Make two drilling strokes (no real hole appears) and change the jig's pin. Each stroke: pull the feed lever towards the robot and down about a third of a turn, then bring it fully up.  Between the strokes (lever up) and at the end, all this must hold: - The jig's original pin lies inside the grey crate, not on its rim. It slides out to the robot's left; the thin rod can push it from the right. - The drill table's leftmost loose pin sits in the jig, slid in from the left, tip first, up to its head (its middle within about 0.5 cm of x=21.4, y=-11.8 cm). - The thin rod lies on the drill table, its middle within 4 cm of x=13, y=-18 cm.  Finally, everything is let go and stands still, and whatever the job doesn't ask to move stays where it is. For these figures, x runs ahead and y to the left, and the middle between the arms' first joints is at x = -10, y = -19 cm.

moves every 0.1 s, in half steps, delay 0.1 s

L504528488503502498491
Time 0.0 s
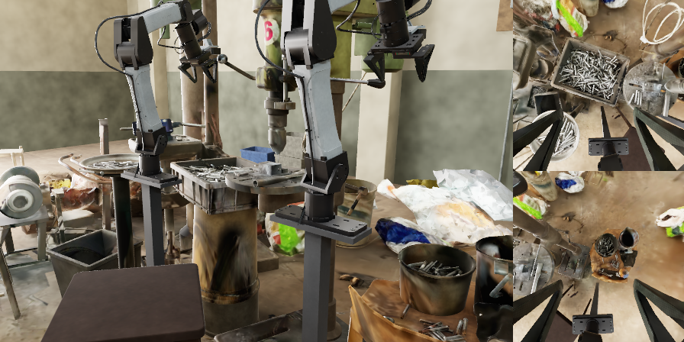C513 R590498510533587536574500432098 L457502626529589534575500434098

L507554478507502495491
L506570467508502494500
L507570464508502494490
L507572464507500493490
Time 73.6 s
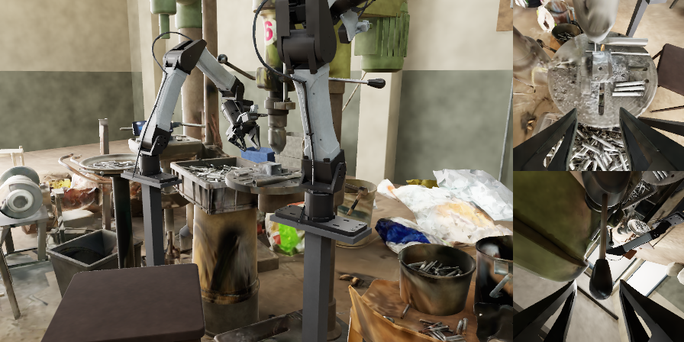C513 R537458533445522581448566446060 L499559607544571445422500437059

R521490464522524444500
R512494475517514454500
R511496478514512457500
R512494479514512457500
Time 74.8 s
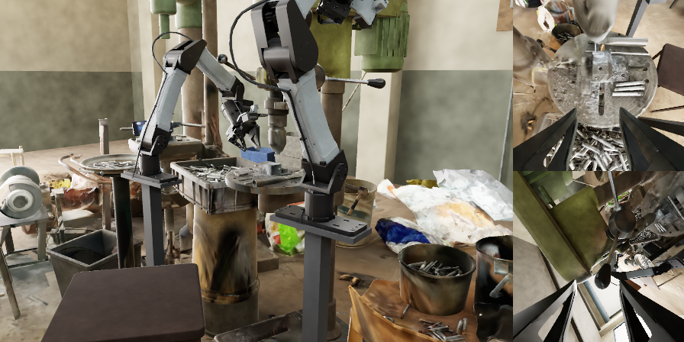C513 R545457523478529593461585464060 L499559607544571445422500437059

R492490488508498470500
R490490490508496473500
R493492493507496475500
R493492493507494475500
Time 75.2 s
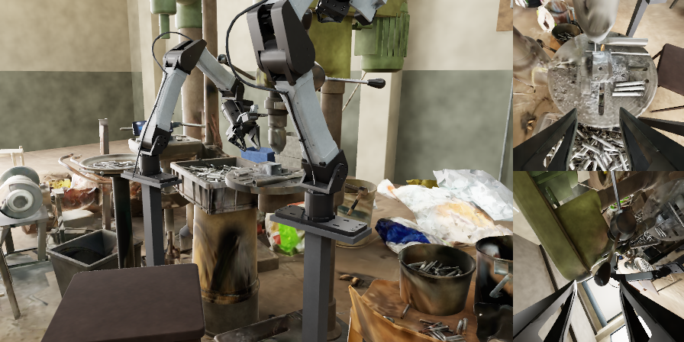C513 R545456522481529594464587466060 L499559607544571445422500437059

R491492494507496478500
R495494496505496482500
R497496499504496488500
R498498501501498494500
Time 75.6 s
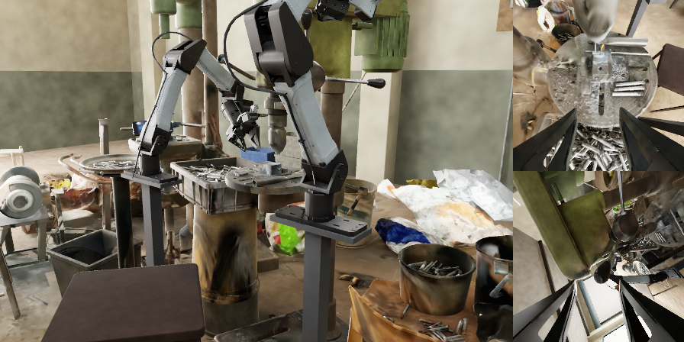C513 R544455521483528595471590468060 L499559607544571445422500437059

hold
hold
hold
hold
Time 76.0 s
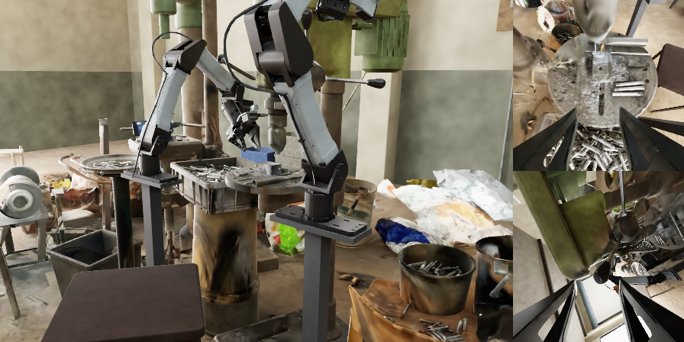C513 R544455521483528595473591468060 L499559607544571445422500437059

hold
hold
hold
hold
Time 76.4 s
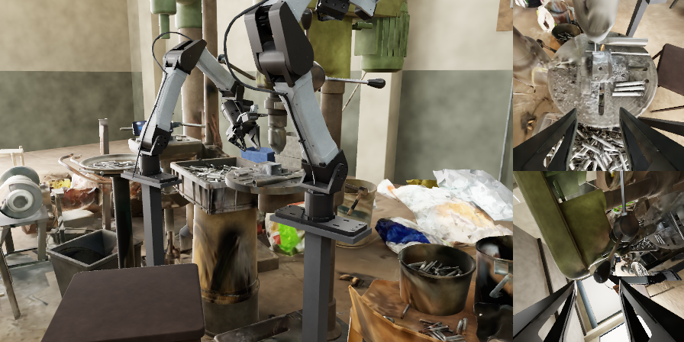C513 R544455521483528595474591468060 L499559607544571445422500437059

hold
hold
hold
hold
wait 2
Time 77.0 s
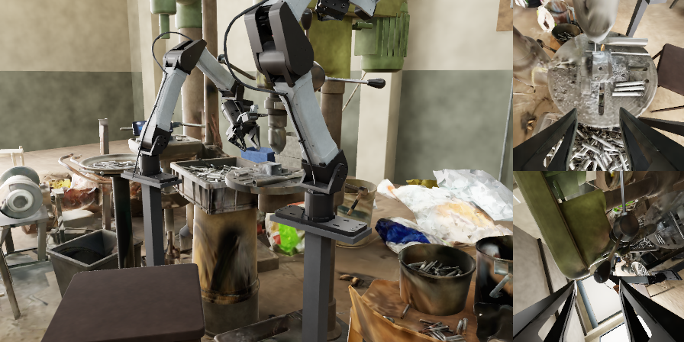C513 R544455521483528595473591468060 L499559607544571445422500437059

done
